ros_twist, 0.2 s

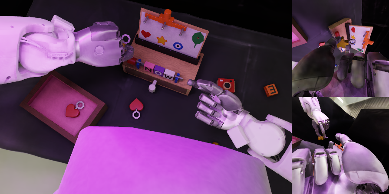R 399 -51 211, 16 81 57, -16 -55 82, 23, tips -47 -79 197, -44 -109 196, -26 -77 97, -6 -78 92, 12 -86 82. L 463 157 188, 59 -10 -80, 26 -92 30, 26, tips -46 79 194, -45 117 195, -27 81 94, -5 83 90, 13 89 80. Camera 174 24 794, 27 6 -96, 21 -98 0

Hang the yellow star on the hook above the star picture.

right_twist: {linear: {x: 0.000, y: 0.000, z: 0.000}, angular: {x: 0.00, y: 0.00, z: 0.00}}
right_gripper: {position: 0.025}
right_thumb: {thumb_x: 0.000, thumb_y: 0.000, thumb_z: 0.000}
right_index: {index_x: 0.000, index_y: 0.000, index_z: 0.000}
right_middle: {middle_x: 0.000, middle_y: 0.000, middle_z: 0.000}
right_ring: {ring_x: 0.000, ring_y: 0.000, ring_z: 0.000}
right_little: {little_x: 0.000, little_y: 0.000, little_z: 0.000}
left_twist: {linear: {x: 0.119, y: -0.193, z: 0.021}, angular: {x: -0.14, y: -0.29, z: 0.13}}
left_gripper: {position: 0.000}
left_thumb: {thumb_x: 0.000, thumb_y: 0.000, thumb_z: 0.000}
left_index: {index_x: 0.000, index_y: 0.000, index_z: 0.000}
left_middle: {middle_x: 0.000, middle_y: 0.000, middle_z: 0.000}
left_ring: {ring_x: 0.000, ring_y: 0.000, ring_z: 0.000}
left_little: {little_x: 0.000, little_y: 0.000, little_z: 0.000}
